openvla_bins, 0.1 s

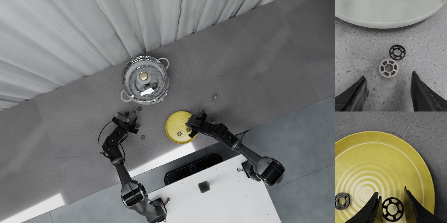R 116 58 1133, -55 -16 82, 56 -80 22, 21. L -196 31 1140, 32 -57 76, 89 46 -3, 43. Camera 1185, 0 -7 -100

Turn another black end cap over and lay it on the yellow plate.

124 126 129 128 128 128 0 129 124 131 128 128 128 110
